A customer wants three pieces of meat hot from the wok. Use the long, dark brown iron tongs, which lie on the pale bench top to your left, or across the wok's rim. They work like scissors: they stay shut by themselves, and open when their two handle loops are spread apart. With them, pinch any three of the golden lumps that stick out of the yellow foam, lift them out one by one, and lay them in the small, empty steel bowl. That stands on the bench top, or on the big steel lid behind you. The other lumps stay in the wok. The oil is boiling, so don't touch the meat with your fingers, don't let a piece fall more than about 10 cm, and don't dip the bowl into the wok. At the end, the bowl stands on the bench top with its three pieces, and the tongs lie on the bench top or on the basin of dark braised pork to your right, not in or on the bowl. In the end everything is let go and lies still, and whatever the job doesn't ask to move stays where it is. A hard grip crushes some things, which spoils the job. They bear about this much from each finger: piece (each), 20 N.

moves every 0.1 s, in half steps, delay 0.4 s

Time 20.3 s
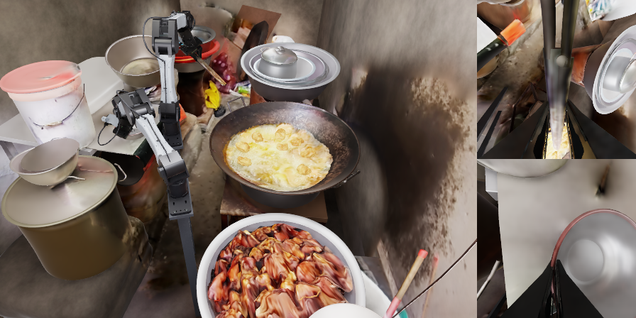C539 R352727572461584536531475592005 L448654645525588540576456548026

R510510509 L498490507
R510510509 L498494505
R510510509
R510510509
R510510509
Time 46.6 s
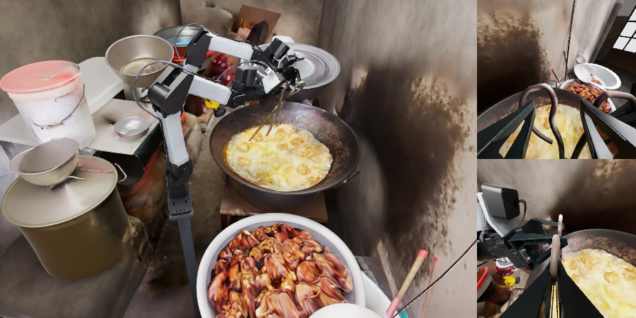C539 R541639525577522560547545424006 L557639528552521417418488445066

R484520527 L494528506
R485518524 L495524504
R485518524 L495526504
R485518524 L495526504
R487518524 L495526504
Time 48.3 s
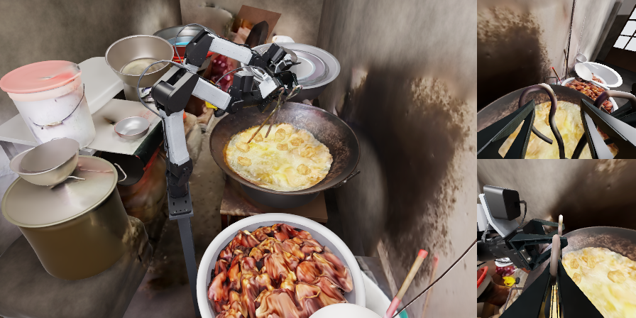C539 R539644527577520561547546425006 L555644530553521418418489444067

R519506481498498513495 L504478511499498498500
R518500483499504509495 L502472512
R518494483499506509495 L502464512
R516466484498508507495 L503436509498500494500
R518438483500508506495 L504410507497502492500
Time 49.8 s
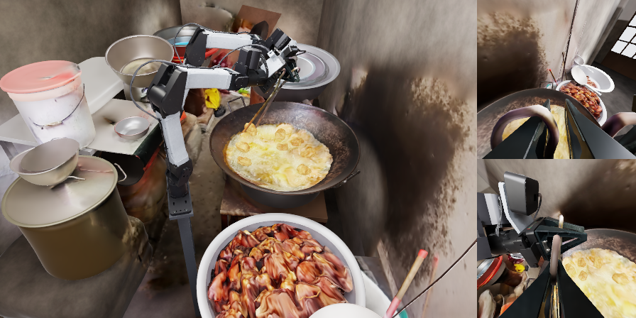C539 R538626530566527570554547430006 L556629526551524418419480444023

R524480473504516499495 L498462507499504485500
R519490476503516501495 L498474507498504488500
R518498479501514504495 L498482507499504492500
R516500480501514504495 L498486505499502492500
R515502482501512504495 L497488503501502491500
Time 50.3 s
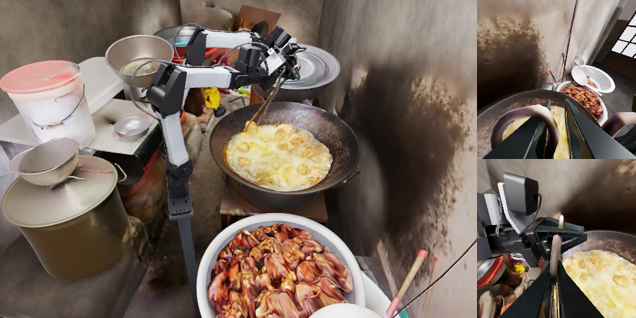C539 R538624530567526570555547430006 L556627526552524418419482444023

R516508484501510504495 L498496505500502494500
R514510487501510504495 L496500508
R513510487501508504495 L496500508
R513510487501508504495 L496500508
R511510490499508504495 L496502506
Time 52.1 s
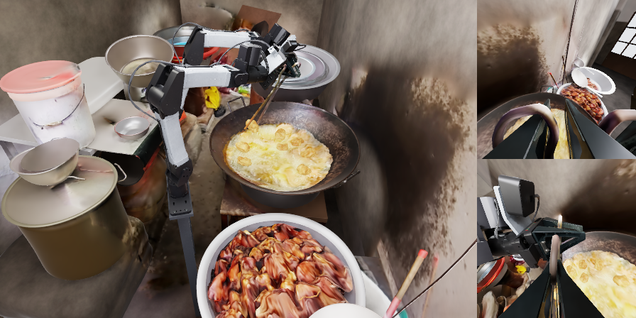C539 R538622529567525570554548431006 L556624526552522418419483444023

R492470484508478506495 L474468515509466508500
R494470487508476506495 L472468518507466508500
R494470489507476508495 L473468520507466508500
R494476496507476508495 L470474525508464510500
R494480502508476510495 L470480529508464512500
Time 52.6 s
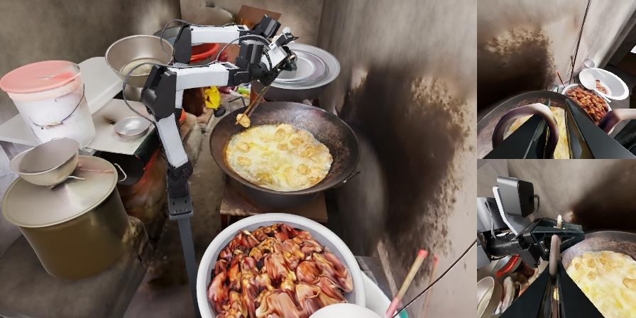C539 R534614526553521582564553444006 L551617526565527429430485430023

R491492518506476511495 L467492545508462512500
R490502531505476513495 L464504557507462514500
R488518551503476514495 L460520575505462515500
R485530567501476516495 L455534590504462518500
R492534558501484515495 L463536578503468516500
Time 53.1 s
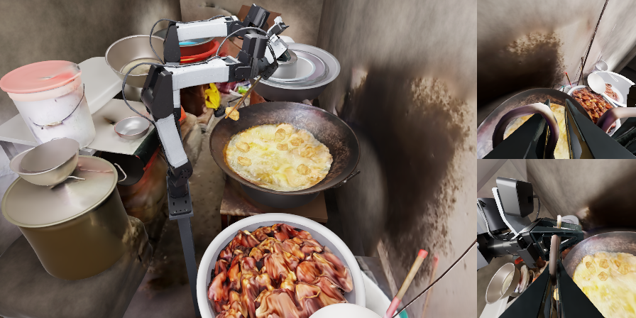C539 R529606525537517591571557460006 L546608528575531442443488419023

R493536560500486513495 L463536578505470513500
R490538565500486513495 L462538581505470513500
R487542574500484513495 L456542589505470515500
R486544577498484513495 L453544592505470515500
R484544577498486513495 L453544590503472514500
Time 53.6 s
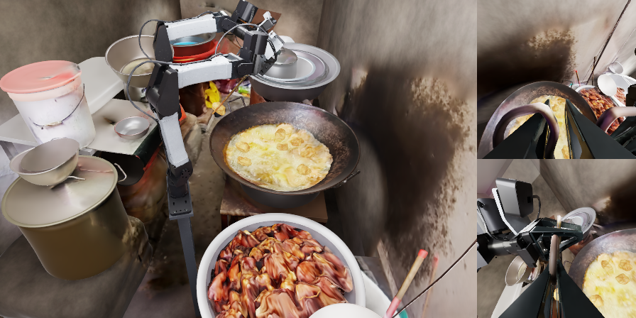C539 R522605533521515597574561474006 L538608540582535456457488410023

R482544578498486511495 L450542589503472514500
R495538554498492511495 L464536563503478514500
R495540554497492510495 L464536563503478514500
R492542562497490510495 L461538571502476512500
R482546578498486511495 L449542585503474514500
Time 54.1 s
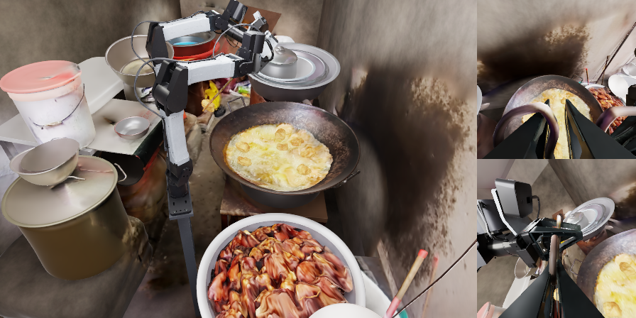C539 R515608547508514599575565485006 L530612555586539468470488405023

R492544558495492510495 L461540564501478515500
R492544558495492510495 L462540562501480515500
R490544563496490508495 L458540567500478513500
R480548579497488510495 L448544583501474515500
R491546560495492510495 L458542561499480515500
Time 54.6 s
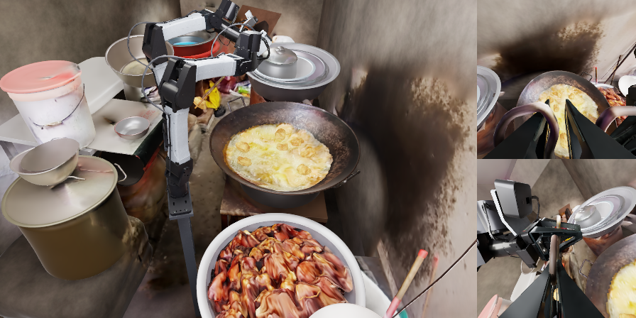C539 R509611558498513599574567493006 L523614568588541477480489403023

R490546558495492510495 L459542559499480515500
R489548565494492508495 L457542566499480515500
R482552578495488510495 L449546579497478516500
R493550560494494508495 L461544560496482514500
R493552560494496508495 L464544555494484515500
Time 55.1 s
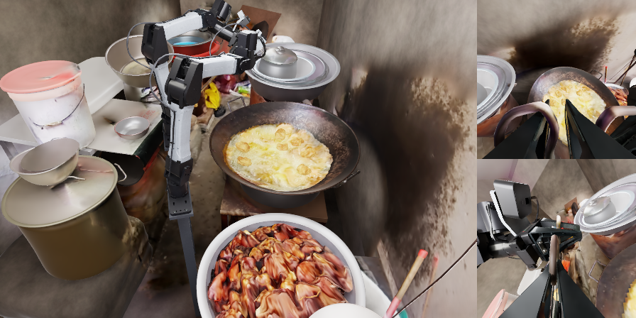C539 R503613569489512599572569500006 L516617580589544486490490401023

R488554563494494508495 L457544559494484515500
R480558577492492509495 L448550575493480515500
R493552560494496506495 L464542555494484515500
R488550553494496506495 L459538548494486513500
R478550554496494506495 L449538547494484513500
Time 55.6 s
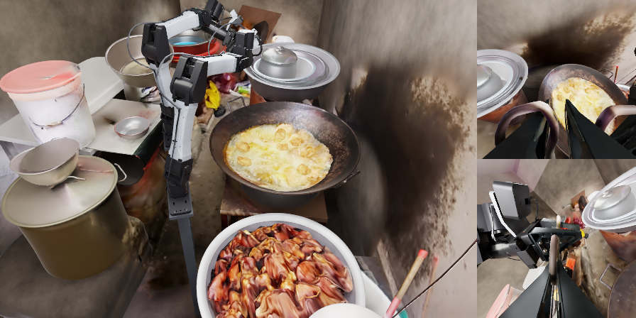C539 R496615579479511597570571507006 L507619592589546496500492400023

R466554562496492508495 L435542558494480515500
R461560560494492508495 L428548554493480515500
R457564555492492509495 L425554547491480516500
R452566552492490509495 L420554544491478516500
R450570547492490509495 L418560539491478516500
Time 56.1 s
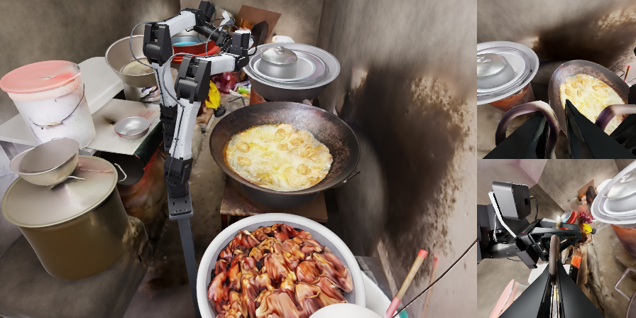C539 R488619589470510595566574513006 L498623603587548504509493401023

R445576544491490510495 L412566534488478515500
R442580541489488510495 L409568529486478515500
R464568531490494508495 L432558519486482515500
R441562531494486502495 L438556517486482515500
R413556530497478499495 L432560517482480517500
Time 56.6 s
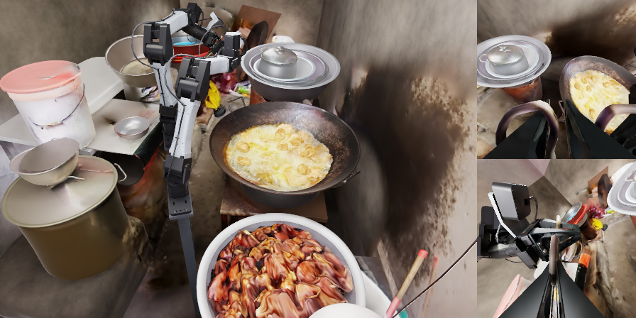C539 R475623598460508591562576521006 L483627612585551514519495402023

R386558533498470501495 L415568523481476517500
R391554527496470501495 L436562518480480515500
R388554526496468501495 L436568518477482514500
R390552525498468501495 L429574520475480513500
R386552526500468500495 L414578527475476515500
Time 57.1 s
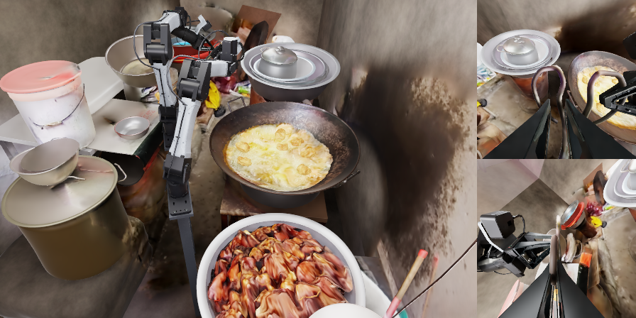C539 R475629602464508593558580516006 L470631617583552521526498404023

R396550519499470498495 L436570518475482513500
R390554519497468499495 L438568515475482513500
R386554520498468501495 L428570518475482513500
R379554523498468501495 L413570524475478513500
R397550514497470499495 L436560518477482512500
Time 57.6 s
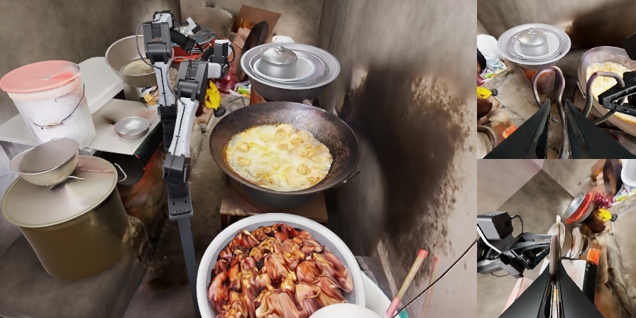C539 R462633608456507590554582520006 L456634621579554530535500406023

R394558511497470499495 L438558517480484511500
R392562512499470498495 L432560517480484511500
R400562511499472498495 L434562516479482512500
R396574506497472499495 L441572512478486510500
R399580503499474498495 L444580509480486509500
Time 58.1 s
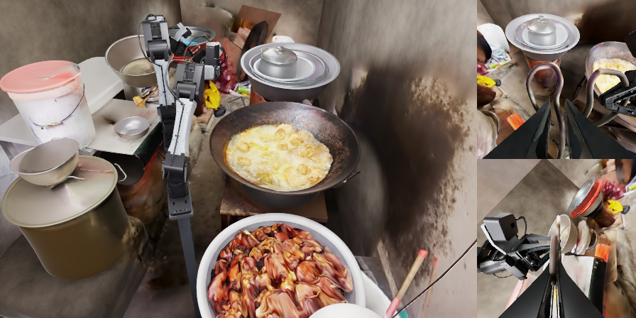C539 R448638613448507585550583523006 L443641625575557534543498410023

R412588496499476496495 L451594504480488509500
R421598491496478495495 L466606495475492507500
R435590489496480495495 L481594488472494503500
R439592483496482495495 L484594484472494503500
R438588481496482493495 L484592484472492503500
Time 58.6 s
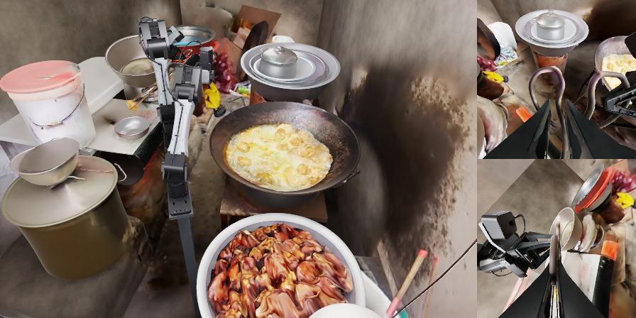C539 R439644616443505582547584527006 L432647629571557540547503412023

R438588481494482494495 L484592484472492503500
R438582481494482494495 L484584484470490504500
R440578480496482493495 L484580484470490504500
R440574480496480493495 L487576486470490506500
R440574480496480493495 L487578486470490504500
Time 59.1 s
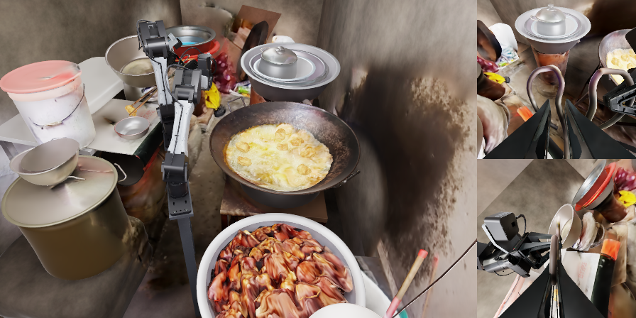C539 R436652616442504582547584528006 L430655630572556540546505411023

R440576478496480493495 L486578484468490505500
R440570478497480492495 L486574484468490505500
R440568478497480492495 L486572484468490505500
R439568476497480492495 L486572484470490504500
R441566476497480492495 L486570484470490504500
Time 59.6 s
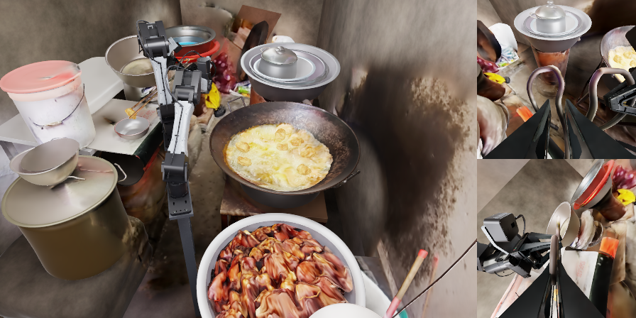C539 R435656616443505582547584528006 L429659630573556540545505411023

R442562478496480493495 L488566483468490505500
R442558478496480493495 L488562483468490507500
R442556478497480492495 L488560483468490507500
R442556478497480492495 L488560483468490507500
R442556480497480492495 L488560483468490507500
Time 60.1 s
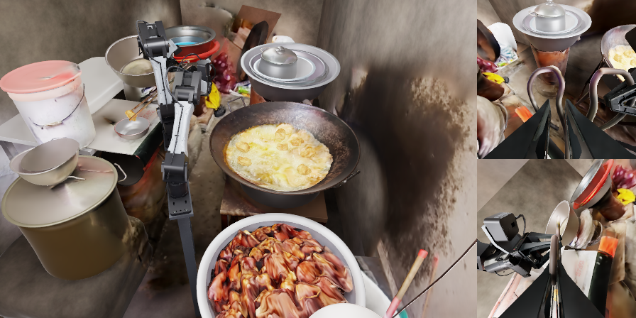C539 R435658616443505582547584528006 L429661630573556540545505411023

R447550480496482495495 L488554485470490506500
R461536484499484496495 L491536486479492505500
R479522488497490499495 L493518492487494505500
R499512496 L496506495492496503500
R511506502
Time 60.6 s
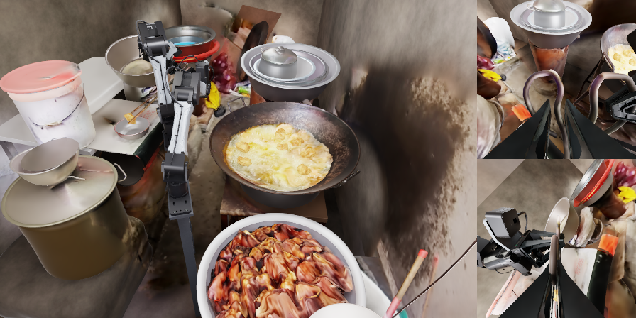C539 R432662615440506580547583529006 L428666629572558537546501411023

R512504504
R510504503
R508504504 L503496501
R505502502 L503496501
R505502502 L501496502
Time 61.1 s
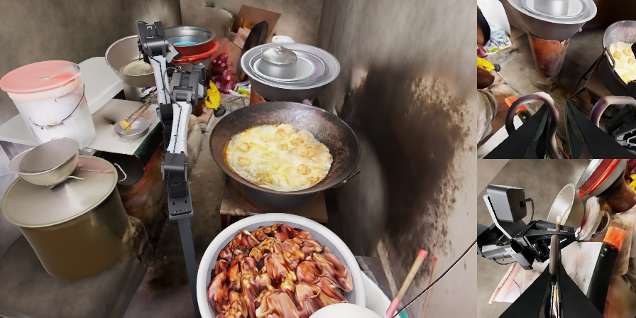C539 R426665613435507575546583532006 L427669628569563535549494413023

R505500502 L503496501
L503496501
hold
hold
hold
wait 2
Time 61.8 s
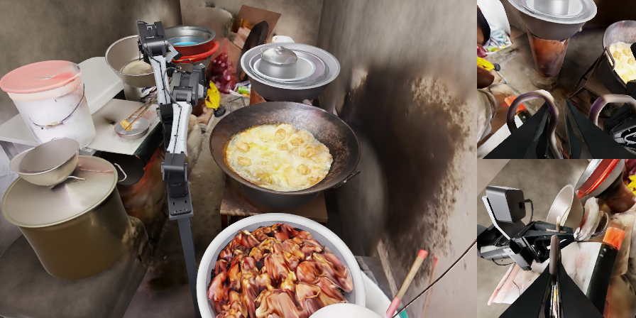C539 R426665613435507576546583531006 L427669628569563535549494413023

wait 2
R501502497 L500500500502500499540
R501506497500502500495 L500502500502500499540
R500510494503504501495 L503510497500500500522
R496504493508504499495 L506518494497500499506
R496506493506506500495 L506522492
R496504495506506500495 L504522494
R497494497506504498495 L506512498
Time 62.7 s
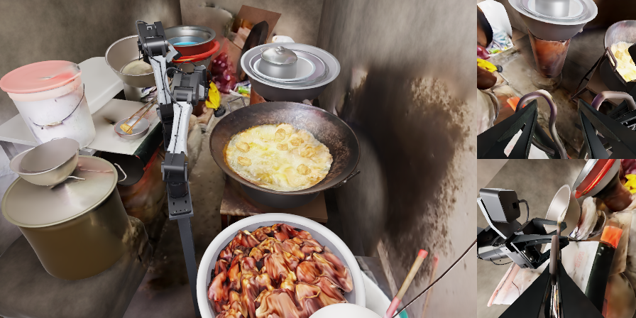C539 R428667613436508576546584529006 L427669629569562536549496413060

R498484501506502498495 L507504502
R506462506506502498495 L517480507
R517440511506502498495 L525460512
R534410514505502496495 L546432516
R548380515509502495495 L564402520504502499500
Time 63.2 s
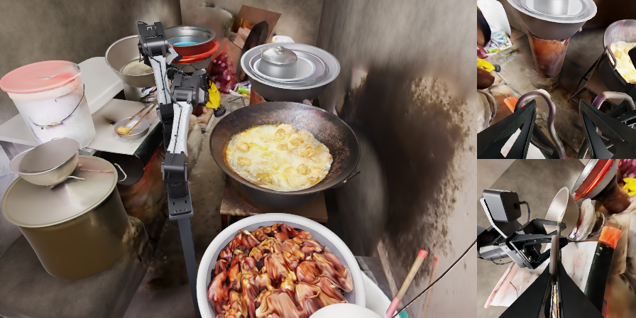C539 R428670611438506578546584529006 L427671627570562535549495413064

R559372505514504493495 L578396511505504496500
R560376496516506492495 L582402506508506493500
R554390490516504490495 L578420501506504494500
R552400486513504489495 L579430496504506492500
R556400485515506488495 L584432492504506492500
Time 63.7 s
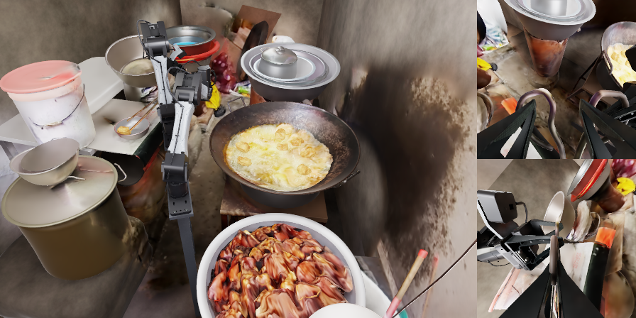C539 R435665613440509580546586524006 L434666629569564532548493412064

R557398482517508488495 L588430491506508492500
R535408486517504488495 L564440495506504494500
R535410484514504487495 L563442493506504494500
R543408483514506487495 L569444491504504494500
R553402482516506486495 L581438489506508492500
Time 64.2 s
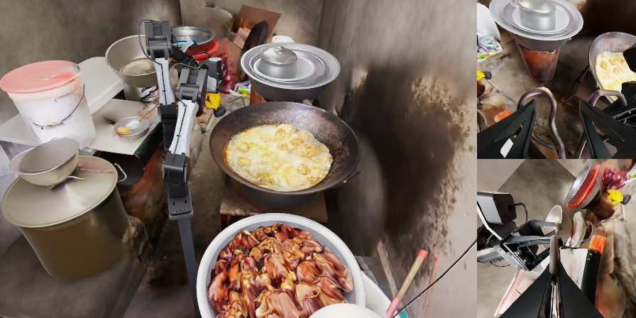C539 R451656612446510583548585521006 L450657627573563528542492410064

R533406485516502486495 L563440493506506494500
R533402485516502486495 L563438493506506494500
R540398482516504486495 L569436491508506493500
R550392479518504483495 L583430489508508491500
R528398484518502485495 L564436491508506491500
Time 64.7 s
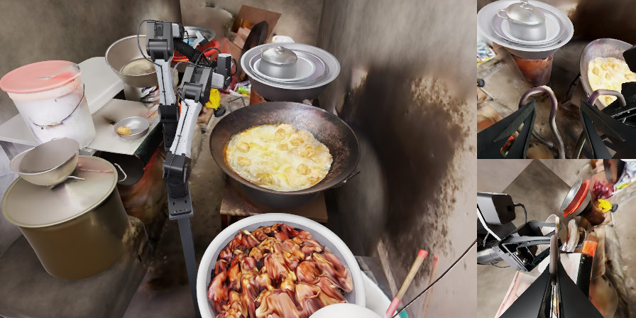C539 R462651610451512587551584518006 L462652625575561524537490408064

R528396482518502485495 L564432491508506491500
R538396481518502483495 L570434489508506491500
R547390477517504482495 L584430486508508491500
R527398480518500483495 L568438489508508491500
R526400478516500484495 L567440486506508492500
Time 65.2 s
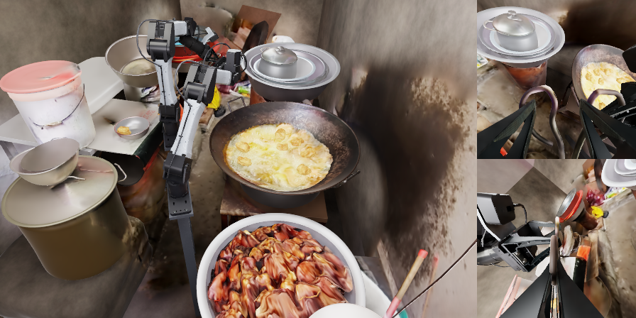C539 R475645607457513590554583514006 L476646623578559519531489406064

R532404476514502485495 L570446482506508492500
R543400471513504483495 L586442479506510492500
R524408477515502482495 L568452483504510492500
R521410468515502482495 L565454474503510490500
R524414458513502483495 L564456465503510490500
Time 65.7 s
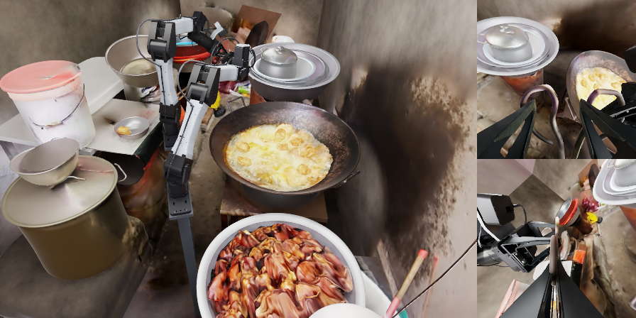C539 R487639605463514592557581511006 L488639620580557516527490404064

R533410448513504483495 L577454454501510491500
R532408438512502481495 L580452443503510490500
R527412431512502481495 L575454436501510491500
R523414426512500481495 L568458432502508493500
R502420444513496483495 L544462451502504493500
